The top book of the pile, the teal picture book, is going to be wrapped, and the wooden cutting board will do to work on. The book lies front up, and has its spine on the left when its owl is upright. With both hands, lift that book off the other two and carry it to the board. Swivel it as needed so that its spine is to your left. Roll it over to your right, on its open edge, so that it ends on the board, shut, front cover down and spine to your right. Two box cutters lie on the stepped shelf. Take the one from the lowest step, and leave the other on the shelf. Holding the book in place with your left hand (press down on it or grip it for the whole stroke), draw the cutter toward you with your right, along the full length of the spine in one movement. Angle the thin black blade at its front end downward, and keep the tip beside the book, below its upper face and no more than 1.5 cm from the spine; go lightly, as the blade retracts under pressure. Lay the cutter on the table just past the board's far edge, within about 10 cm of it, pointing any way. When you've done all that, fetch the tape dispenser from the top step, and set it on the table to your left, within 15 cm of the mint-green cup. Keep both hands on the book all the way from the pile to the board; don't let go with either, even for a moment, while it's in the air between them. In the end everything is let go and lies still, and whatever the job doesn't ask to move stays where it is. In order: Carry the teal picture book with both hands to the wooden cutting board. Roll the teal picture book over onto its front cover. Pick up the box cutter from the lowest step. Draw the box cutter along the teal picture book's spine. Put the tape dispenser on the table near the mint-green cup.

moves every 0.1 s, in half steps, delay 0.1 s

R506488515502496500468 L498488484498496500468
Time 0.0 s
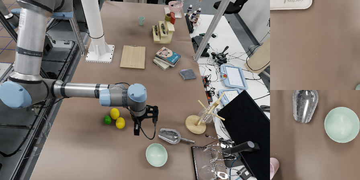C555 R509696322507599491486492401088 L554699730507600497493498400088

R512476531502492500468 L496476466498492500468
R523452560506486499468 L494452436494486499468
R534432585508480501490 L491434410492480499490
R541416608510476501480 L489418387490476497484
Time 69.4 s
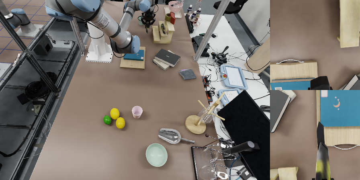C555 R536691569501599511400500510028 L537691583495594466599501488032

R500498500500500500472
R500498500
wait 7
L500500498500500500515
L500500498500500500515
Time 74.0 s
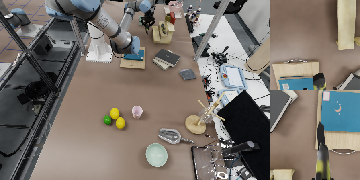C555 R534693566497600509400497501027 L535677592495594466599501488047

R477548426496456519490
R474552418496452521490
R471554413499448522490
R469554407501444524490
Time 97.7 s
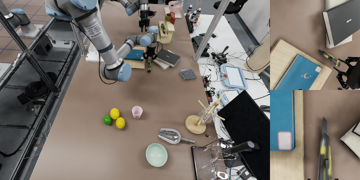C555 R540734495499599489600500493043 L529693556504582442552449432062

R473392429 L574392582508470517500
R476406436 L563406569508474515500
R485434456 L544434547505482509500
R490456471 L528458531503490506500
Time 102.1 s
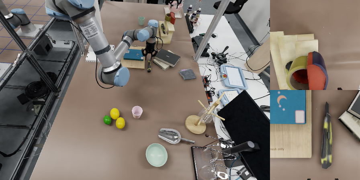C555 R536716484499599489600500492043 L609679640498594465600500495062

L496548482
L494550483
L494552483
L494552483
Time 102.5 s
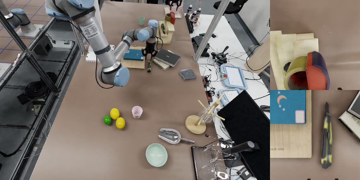C555 R536716484499599489600500492043 L609684638498594466600500494062

L494554485
L494550485
L496550486
L496550484
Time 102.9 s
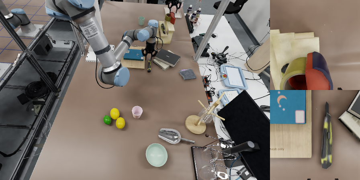C555 R536716484499599489600500492043 L609689636498594466600500494062

L496552484
L496546484
L497534488500502500460
L497522490500502500460
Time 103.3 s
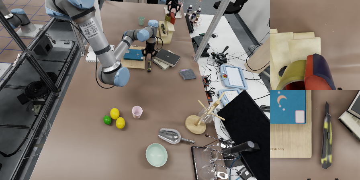C555 R536716484499599489600500492043 L609695634498594466600500494062

L497514494500502500460
L498508496
L498506496500502502460
L498506498500500502460
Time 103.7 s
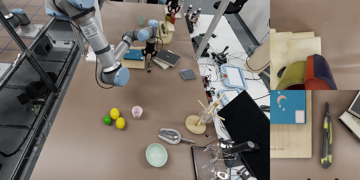C555 R536716484499599489600500492043 L609696634498594466600499494041

L498506498500500502460
L498506498500500502460
L496506498
L496506498
L496506498
L496506498
L496486500
L494468501
L474438505
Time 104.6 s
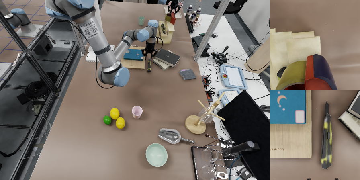C555 R536716484499599489600500492043 L609696634498594466600500493041

L455412513500502500490
L430394524500504500490
L411384529500506500490
L397378532500506500490
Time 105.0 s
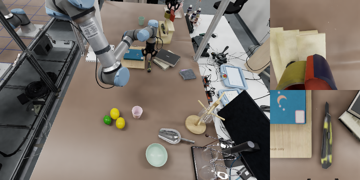C555 R536716484499599489600500492043 L604687634497594466600500492041

L389376535500506500490
L387378536500506500490
L387380536500506500490
L401396530500506500490
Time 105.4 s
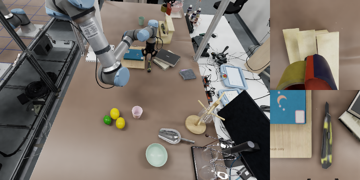C555 R536716484499599489600500492043 L592672638496594466599500490041

L415410526
L440438519
L461460513
L479478509
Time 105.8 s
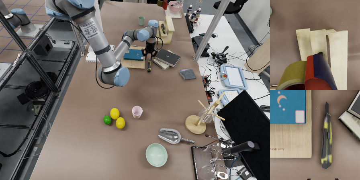C555 R536716484499599489600500492043 L582661641495594467599500487041

L489490505
L497496504
hold
L502502500
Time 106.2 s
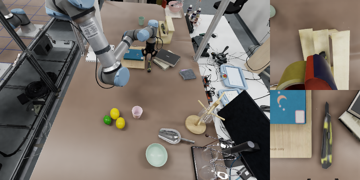C555 R536716484499599489600500492043 L579659642495594467599500487041

L504504500
L504504500
L504504500
L502504500
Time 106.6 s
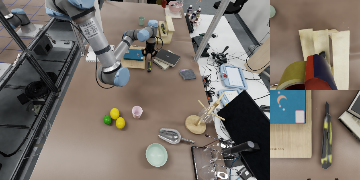C555 R536716484499599489600500492043 L579659642495594466599500487041

hold
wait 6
L498506500
L492526501500502500490
L482558504502504500490
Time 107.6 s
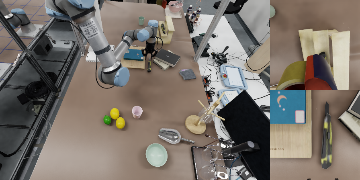C555 R536716484499599489600500492043 L579660642495594467599500487041

L469598510504506502490
L454636516506508501490
L436668520506508501490
L416694526506508501490
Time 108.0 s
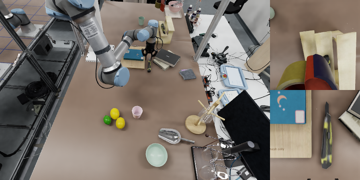C555 R536716484499599489600500492043 L576670642494595468599501485041

L397710530504508502490
L377716535504510500490
L362714539502510500490
L346704541500510500490
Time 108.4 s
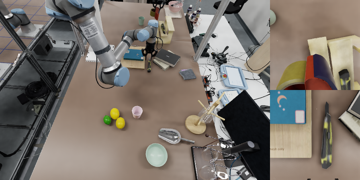C555 R536716484499599489600500492043 L565694645493595470598501481041

L336688544498508500490
L332668546496506500490
L334644548494506499490
L344618547494504499490
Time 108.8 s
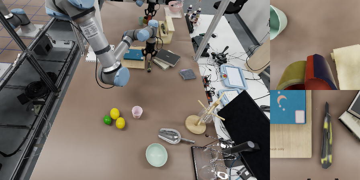C555 R536716484499599489600500492043 L546717650492595470597501477041

L360594543494504499490
L384570538494502501490
L413548529
L444530521
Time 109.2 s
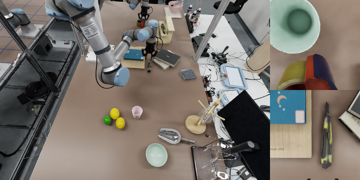C555 R536716484499599489600500492043 L529729655492594468597500475041

L467516514
L483510510
L491506507
L497504504
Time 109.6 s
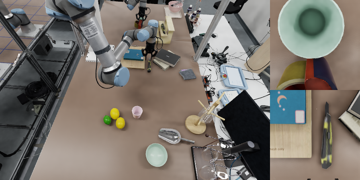C555 R536716484499599489600500492043 L524732656491594467597500475041

L498502504
L498502504
hold
hold
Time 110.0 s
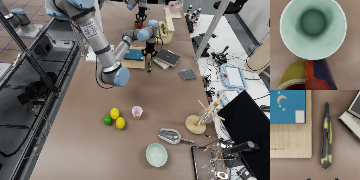C555 R536716484499599489600500492043 L524732657491594467597500475041

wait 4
L500506500
L500510500
L500516500
L502518498
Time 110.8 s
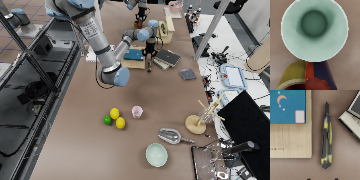C555 R536716484499599489600500492043 L523733657491594467597500475041

L502518498
L502516498
L500514498
L500512498
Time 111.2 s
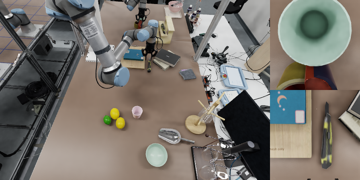C555 R536716484499599489600500492043 L524735657491594467597500475041

L500512498
L500510498
L502510498
L502510498
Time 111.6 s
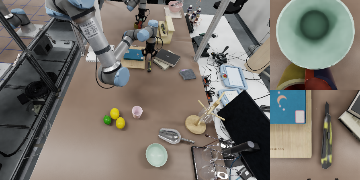C555 R536716484499599489600500492043 L523737657491594467597500475041

L502508498
L502508498
L500508498
L500508498
